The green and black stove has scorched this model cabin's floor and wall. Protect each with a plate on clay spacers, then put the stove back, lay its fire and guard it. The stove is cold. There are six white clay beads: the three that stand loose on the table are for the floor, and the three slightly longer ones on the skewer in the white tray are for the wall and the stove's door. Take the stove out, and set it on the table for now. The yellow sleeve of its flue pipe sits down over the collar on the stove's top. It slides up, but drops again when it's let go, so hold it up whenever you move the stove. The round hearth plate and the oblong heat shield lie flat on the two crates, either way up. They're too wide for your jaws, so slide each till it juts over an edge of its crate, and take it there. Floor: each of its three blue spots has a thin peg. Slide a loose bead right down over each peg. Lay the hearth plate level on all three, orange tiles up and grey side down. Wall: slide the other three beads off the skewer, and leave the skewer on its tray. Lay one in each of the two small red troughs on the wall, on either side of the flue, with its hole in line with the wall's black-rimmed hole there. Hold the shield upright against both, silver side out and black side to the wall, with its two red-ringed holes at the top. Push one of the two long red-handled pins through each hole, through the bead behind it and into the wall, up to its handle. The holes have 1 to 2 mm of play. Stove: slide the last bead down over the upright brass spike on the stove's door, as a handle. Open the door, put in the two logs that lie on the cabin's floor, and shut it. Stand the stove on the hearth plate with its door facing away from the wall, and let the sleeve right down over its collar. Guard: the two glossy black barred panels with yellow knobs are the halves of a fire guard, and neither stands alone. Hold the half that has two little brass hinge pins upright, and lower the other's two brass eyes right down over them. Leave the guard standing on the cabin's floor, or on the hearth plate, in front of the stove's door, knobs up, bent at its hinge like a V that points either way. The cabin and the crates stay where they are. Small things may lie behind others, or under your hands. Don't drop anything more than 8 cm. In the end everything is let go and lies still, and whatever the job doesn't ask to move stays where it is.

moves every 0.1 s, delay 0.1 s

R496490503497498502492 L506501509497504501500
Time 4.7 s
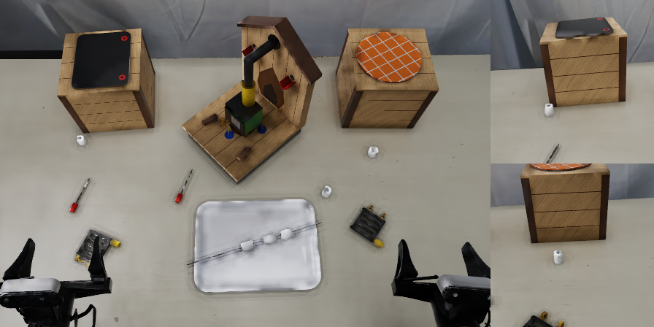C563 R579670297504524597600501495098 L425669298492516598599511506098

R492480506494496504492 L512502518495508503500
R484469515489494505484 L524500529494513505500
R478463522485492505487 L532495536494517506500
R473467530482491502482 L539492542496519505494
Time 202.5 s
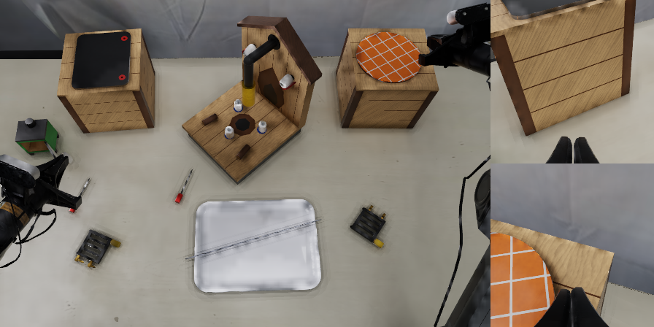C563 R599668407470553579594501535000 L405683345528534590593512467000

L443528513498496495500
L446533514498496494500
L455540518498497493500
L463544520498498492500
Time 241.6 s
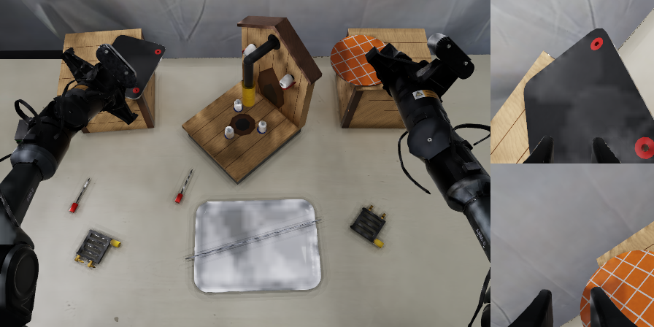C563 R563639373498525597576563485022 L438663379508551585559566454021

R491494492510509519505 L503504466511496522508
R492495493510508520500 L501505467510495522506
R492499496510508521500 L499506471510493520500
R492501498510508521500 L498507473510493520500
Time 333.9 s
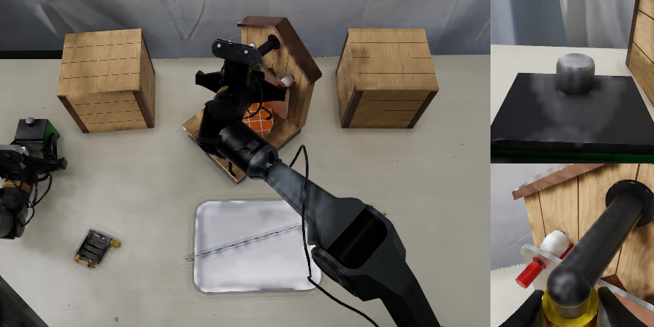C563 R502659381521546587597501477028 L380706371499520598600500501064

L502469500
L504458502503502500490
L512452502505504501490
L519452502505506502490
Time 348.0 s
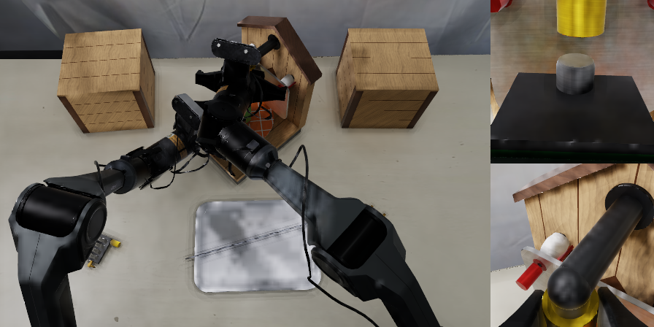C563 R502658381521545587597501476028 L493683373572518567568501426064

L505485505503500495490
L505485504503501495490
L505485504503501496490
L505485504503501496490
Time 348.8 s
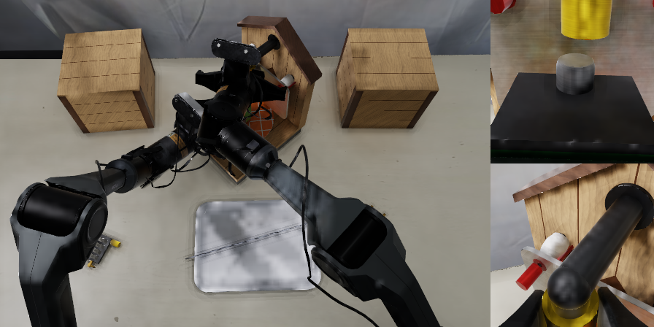C563 R502658381521545587597501476028 L493683374572518567568501427064

L505487502503501496490
L505487502503501496490
L505487502503501496490
L504487502503501496490
L504487502503501496490
L503489502502501496490
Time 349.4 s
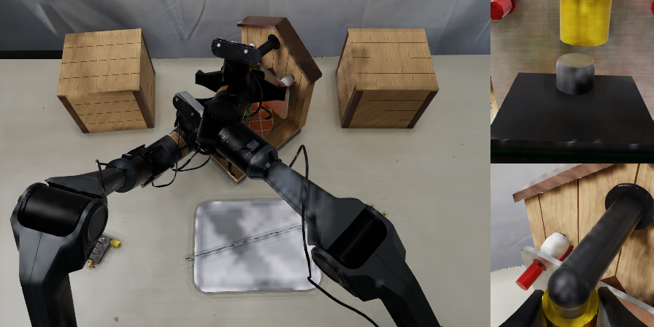C563 R502658381521545587597501476028 L494682374572517567568501427064

L503491501502501497490
L503491501502501497490
L503492501502501497490
L503491501502501497490
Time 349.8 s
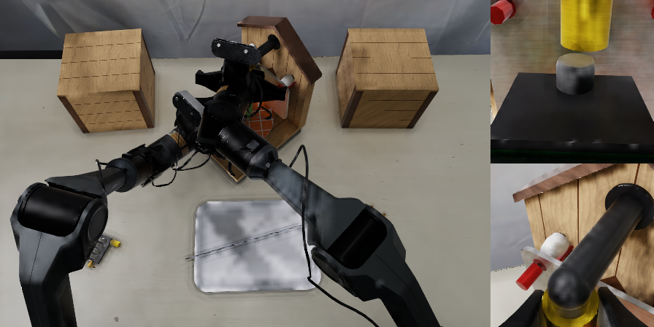C563 R502658381521545587597501476028 L494681375572516567568500427064

L503492501502501497490
L503492501502501497490
L503492501502501498490
L502492501502501498490
L502492501502501498490
L502492501502501498490
L502492501502501498490
L503496500501501498490
L503501499500501499490
L503506499499500501490
L503509499
L505508501498500502490
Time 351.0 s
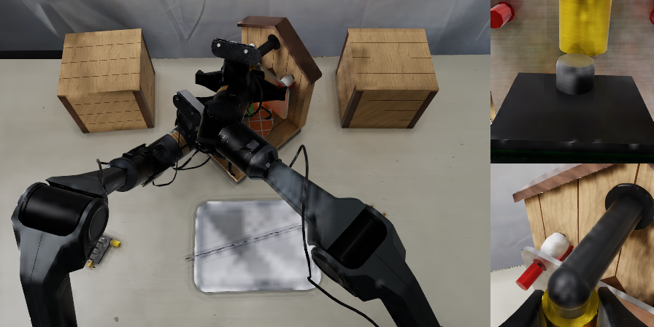C563 R502658381521545587597501476028 L495682374573516567568500426064

L506508504
L507505506
L507503506
L506502506
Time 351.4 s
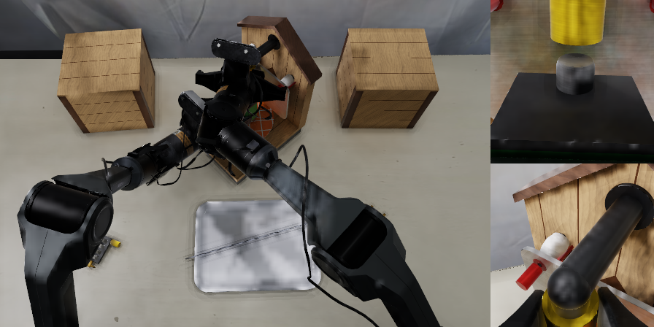C563 R502658381521545587597501476028 L497683375573518566567500426064

L506501506
L506501506
L505502505
L503502504
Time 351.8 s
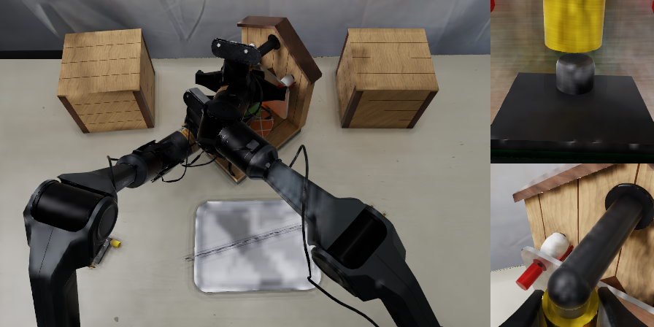C563 R502658381521545587597501476028 L499683377573518566567500426064

L500502503
L499501502
hold
hold
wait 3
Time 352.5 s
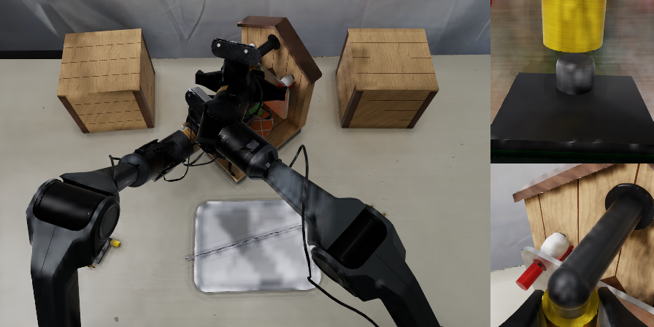C563 R502658381521545587597501476028 L499684377573518566567500426064

hold
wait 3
L501501500
L503503500
L503503500
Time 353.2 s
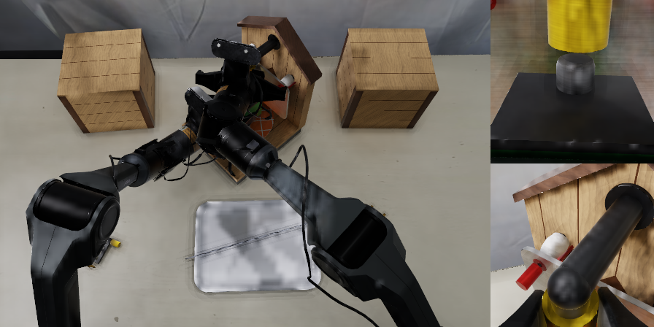C563 R502658381521545587597501476028 L499684378572518567568500427064

L502503500
L501504499
L501505499
L501507499
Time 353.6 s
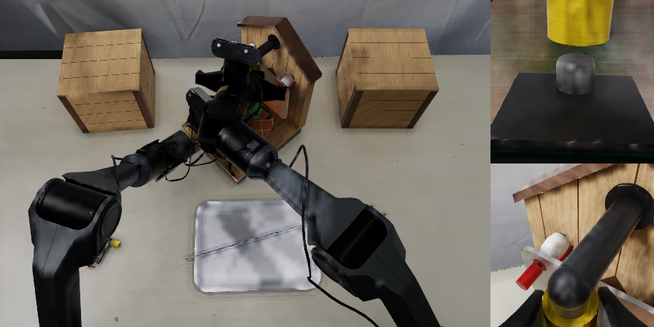C563 R502658381521545587597501476028 L499685378572519567568499427064

L501507499
L501507499
L501509498
L501509498
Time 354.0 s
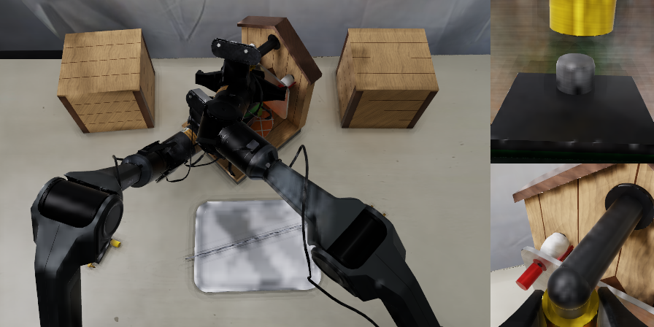C563 R502658381521545587597501476028 L500686378572518567568499427064

L501509498
L501509498
L501509498
L501509498
L501509497
L500508498
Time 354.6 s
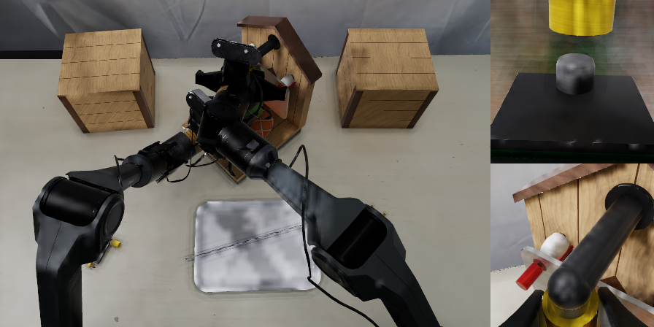C563 R502658381521545587597501476028 L500686378572516567568499427064

L500508498
L500508498
L500508498
L500508498
L500508498
L500508498
L500507498
L500507498
L500507498
L500507498
L500507498
L500506498
L500506498
L500506498
L500506498
L500506498
L500506499
L500506499
L500505499
L500505499
L500505499
L500505499
L500505499
L500504499
L500504499
L500504499
L500504499
L500504499
L500504499
L500504499
L500503499
L500503499
L499503499
L500503499
L500503499499500500520
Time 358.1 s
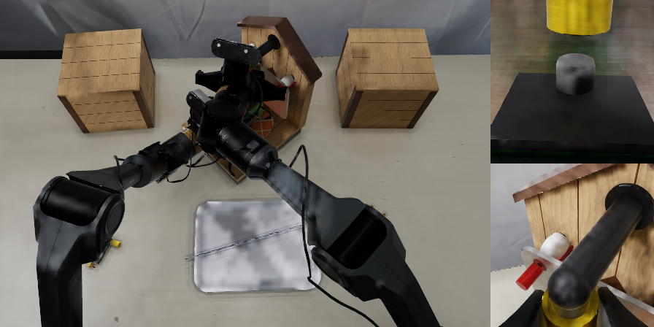C563 R502658381521545587597501476028 L500686378572516567568500427064

L500503499499500500520
L499501500500500500513
L498488503503500499500
L498481505504499498500
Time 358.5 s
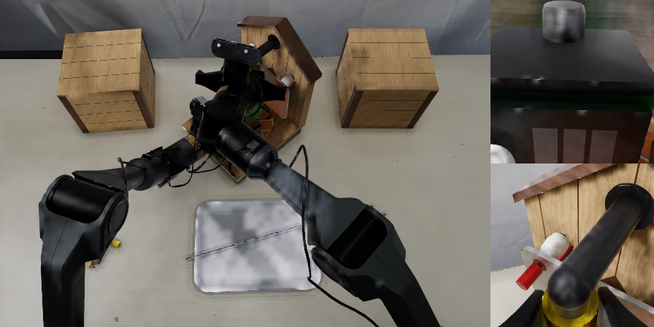C563 R502658381521545587597501476028 L500692376572521566567499426083

L498481505504499497500
L498481505503499497500
L498481505503499497500
L498481505503499497500
L498481505504499497500
L498481505504499497500
L498481505504499497500
L498481505503499497500
L490479499503499497500
L483478492503499497500
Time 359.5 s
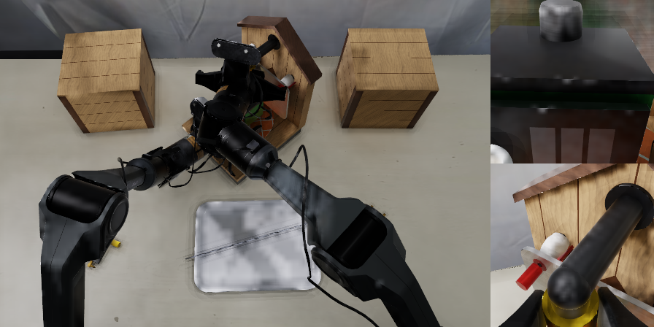C563 R502658381521545587597501476028 L500692376572522566567499426083

L477476486504499497500
L473474483505500497500
L475472485506500497500
L478472487506500496500
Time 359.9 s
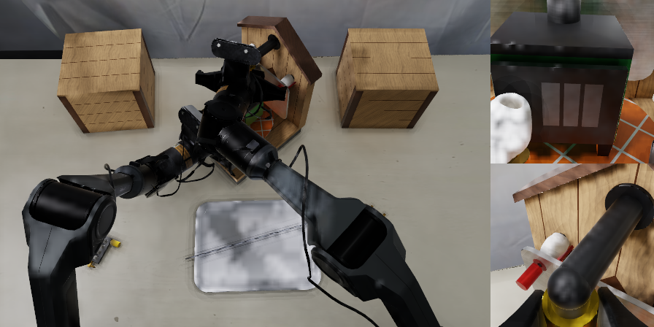C563 R502658381521545587597501476028 L493691369572523566568498426083

L486475494506500496500
L492477499506500497500
R500506500 L496478502505500497500
R500512500 L497479503505500497500
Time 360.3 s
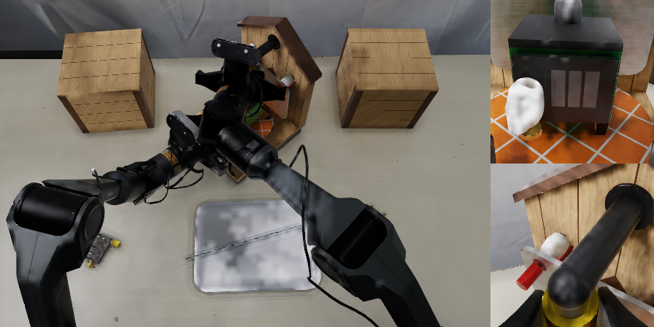C563 R502658381521545587597501476028 L490690367572522566568498426083

R500516500 L498479503505500497500
R500519500 L497480504505500497500
R500518500 L497480504505500497500
R500517500 L497480504505500497500
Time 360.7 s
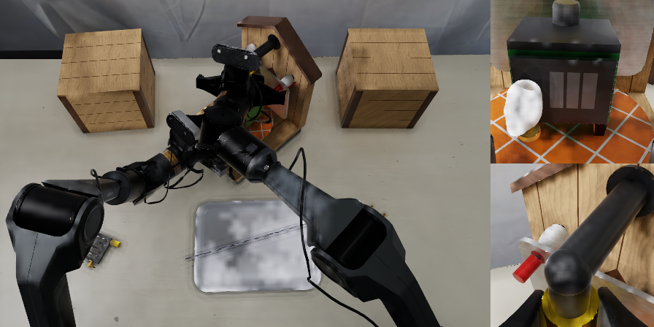C563 R502662381521544587597501476028 L490690367572522566567498426083

R500517500 L498480504505500497500
R500517500 L498480504505500497500
R500515500 L498483503504500498500
R500513500 L498484503504500498500
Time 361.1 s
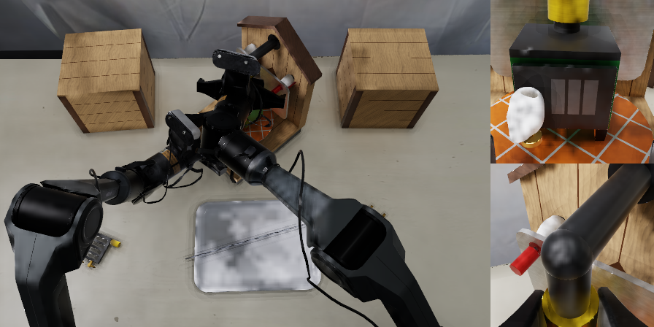C563 R502664381521543588597501477028 L490689367573520566567499426083

R500511500 L498485503503500498500
R500511500 L498486503503499498500
R500511500 L499486503503499498500
R500511500 L499486503503500498500
R500511500 L498487504503499498500
R500511500 L498487504503499498500
R500511500 L498487503503499498500
R501511500 L498487503503499498500
R500511500 L498487503503499498500
R500511500 L498487504503499498500
R500511500 L498487504503499498500
R500511500 L498487504503499498500
R500511500 L498487504503499498500
R500507500 L498487504503499498500
R500503500500500500490 L498488503502499498500
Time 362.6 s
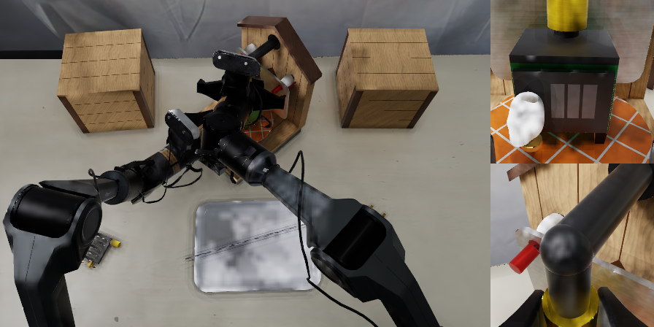C563 R502664381521543588597501477028 L490687367573519566567500426083

R500503500500500500518 L499490503
R500504500500500500518 L499494503
R500505499499500500512 L499496502
R498509494497501500500 L499497502
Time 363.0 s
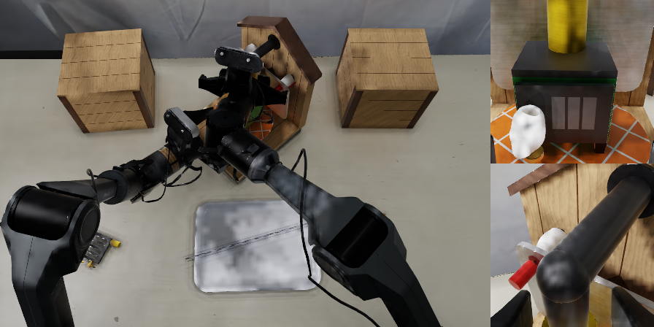C563 R504662384520540589597502477044 L490686367573518566567500426083

R496511491496501499500 L499496502
R496511491496501499500 L499497502
R496511491496501499500 L499497502
R496512491496501499500 L499497502
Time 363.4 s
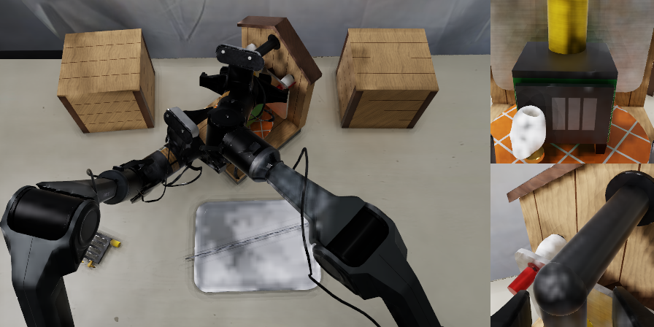C563 R503662384520540590597503477044 L490686367573518566567500426083

R496512490496501499500 L499497502
R496513490496501499500 L499497502
R496513490495501499500 L499497502
R496513490495501499500 L499497502
R496513490495501499500 L499498502
R496513490495501499500 L500498502
R496514490495501499500
R496514490495501499500
R496514490495501499500
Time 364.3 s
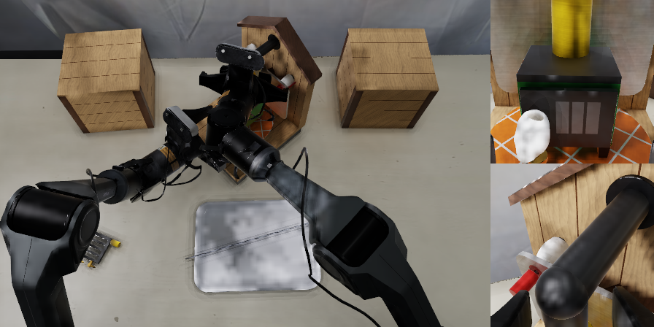C563 R503661384520539590597503477044 L490685368573518567568500426083

R496514490495501499500
R496514490495501499500
R496513491496501499500
R498511493497501499500
R501509496498501498500
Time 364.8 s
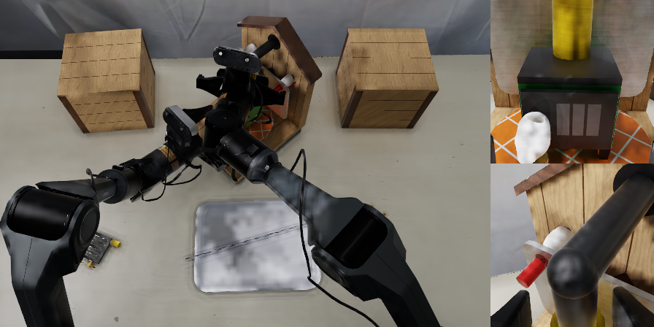C563 R501663383518541589598504478044 L490685368573517567568500426083

R503508497498501498500
R503508497
R502507498
R502506498
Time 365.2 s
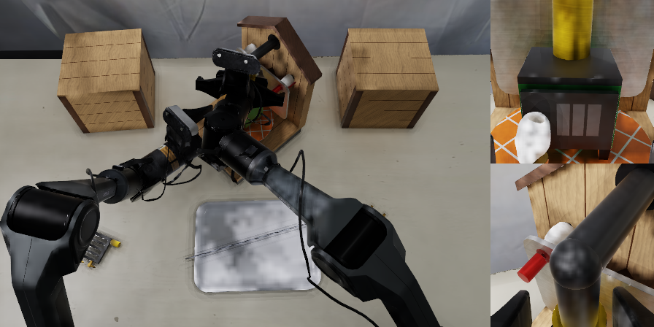C563 R502663382519542589598503478044 L490685368573517567568500426083

R502506498
R502506498
R502506498
R502506498
R502506498
R501505498
R501504499
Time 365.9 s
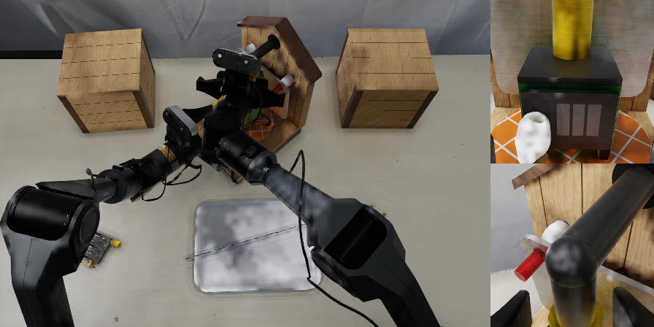C563 R502664382520542589597502477044 L490685368573517567568500426083

R501504499
R500504499
R500503499
R500502499
R500503500
R500503500
R500502500
R500502500
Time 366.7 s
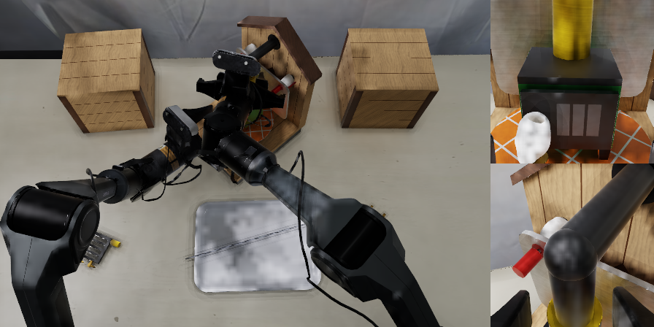C563 R502664382520542589597502477044 L490685368573517567568500426083

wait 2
R498496490
R496490481
R496481472499501502500
R498472467500501504500
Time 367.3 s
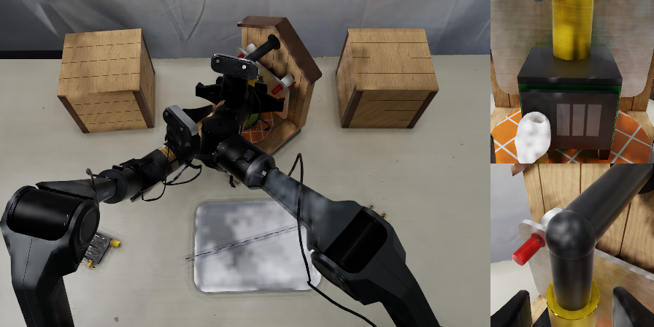C563 R501663377520543588597500478044 L490685368573517567568500426083

R512467471499503511500 L495491500498500500492
R526465477497505517500 L490482500497500500492
R537471484495508521500 L485472508495497502485
R541476488494509523500 L483467517494495504485
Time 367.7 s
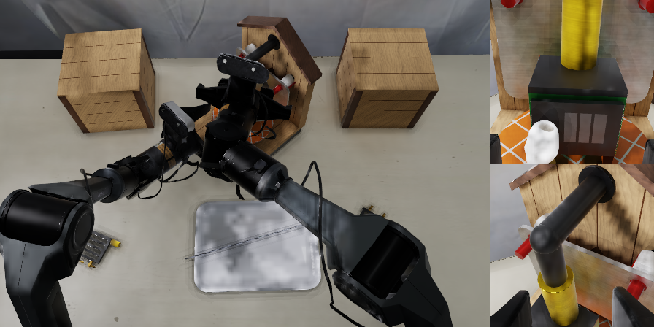C563 R507652369518549585595512473044 L487680369571519567569497428070

R542486489493510523496 L494467532497494504485
R540492488492509523500 L506468542500495502485
R538497487492509523500 L513475540502496501485
R536500486492509522500 L518485532501497501485
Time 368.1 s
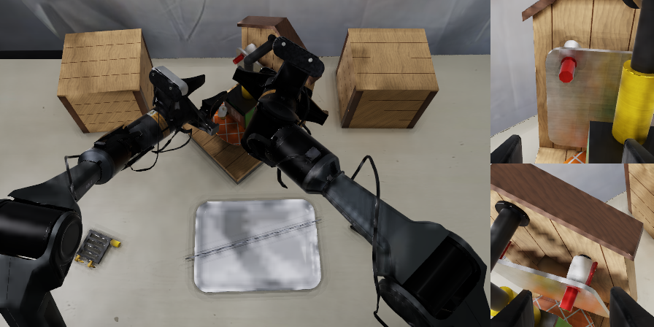C563 R522649364516561577586530458041 L486665382566519573574499433047

R535504486493510522500 L518499521499499502485
R534507486493511522500 L516506515499500502485
R533510485492512521500 L511509508498501502485
R531511485492512521500 L506510503498501502485
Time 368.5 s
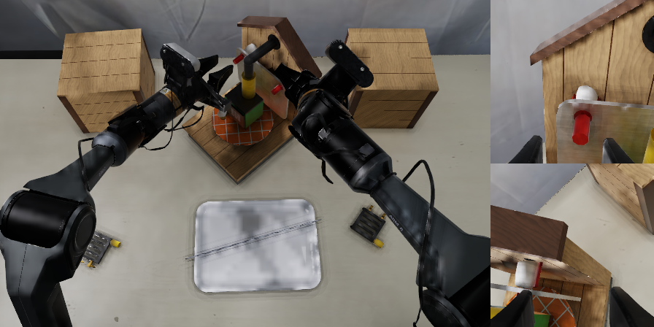C563 R534652359512572568571542443041 L490663389565518574575499434025

R530513484492512520494 L504509500498501502485
R529514484493513520494 L503508499499501502488
R527516483493513520500 L503508499499501502491
R526517483493514520500 L503508499499501502494
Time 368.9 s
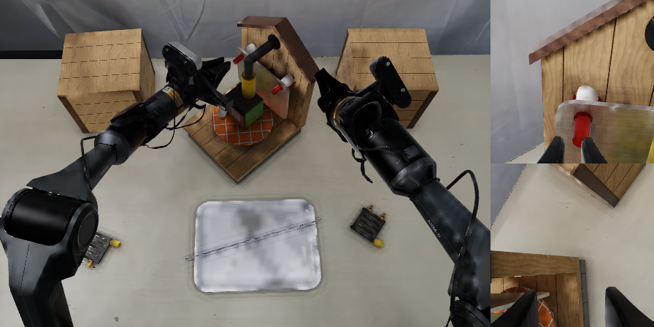C563 R545658353506581558552547428036 L490663389565519574575499434002

R525518483493514519500 L503508499
R525519483493515519500 L503508499
R524520483494515518500 L503508499
R523520482494515518500 L503507499
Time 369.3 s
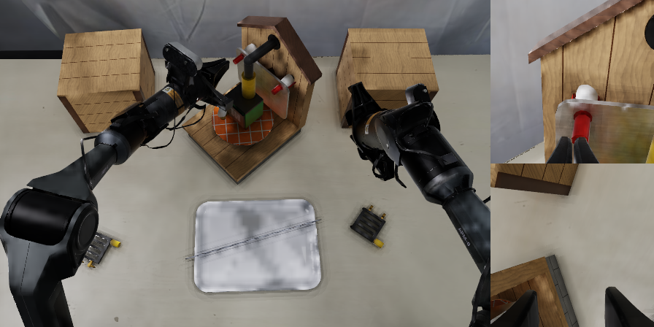C563 R554665346499588547528546416036 L490664389565519574575499434000

R521520482494515518495 L502505499
R521520482494515517495 L501502500
R520521481494515517500
R520522481494516517500
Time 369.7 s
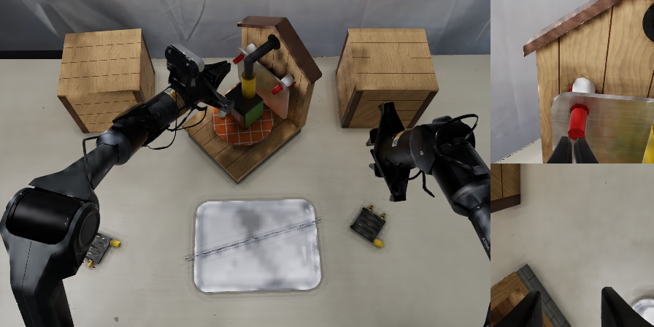C563 R562674338490592539504539408032 L491665389565520573575500434000

R519522480495516517500
R518522480495517517500
R517523479495517516500
R516523479495517516500
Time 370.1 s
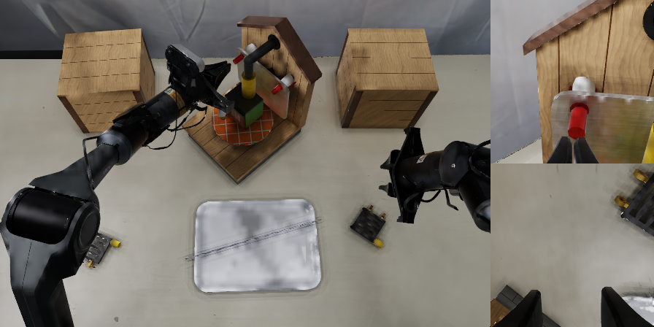C563 R568682330480592532480529406032 L491665389565521573575500434000

R515524477496517516500
R514524476496517516500
R512525474496517516500
R511526473497517517500
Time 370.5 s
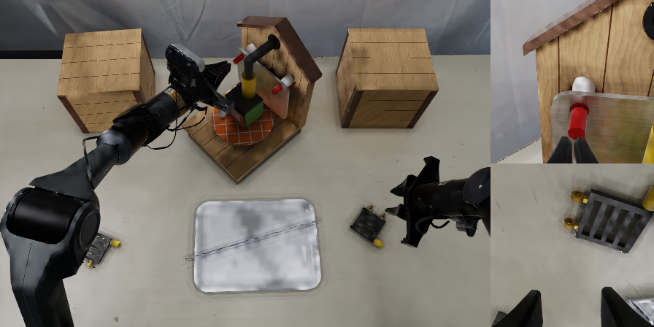C563 R573691320468590529459515410032 L491665389565521573575500434000

R508527470498516517500
R505527468498516517500
R501523472499513515500
R499519477500510512500
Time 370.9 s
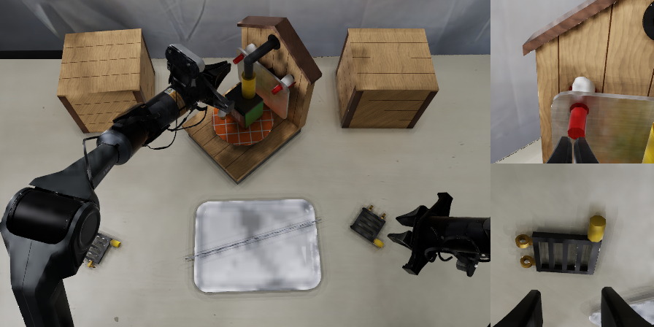C563 R574699309457584533442503418032 L491665389565521573575500434000

R499511487501506507500
R499506494500503504500
R499502498
R499502499
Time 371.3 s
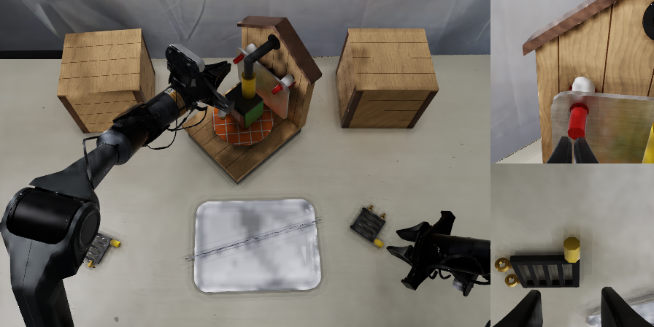C563 R574702306454582535439501420032 L491665389565521573575500434000

R499502499
R499502499
R499502499
hold
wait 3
